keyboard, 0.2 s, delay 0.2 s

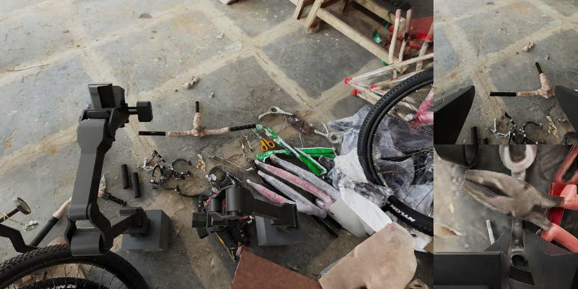R 7 1105 163, -4 100 8, 90 0 44, 10. L -295 633 469, -4 63 77, 100 1 5, 86. Camera 1119, 1 89 46, 100 -1 0

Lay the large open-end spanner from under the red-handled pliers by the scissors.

R> a3 r4 s5 k3 e1 l1 x10
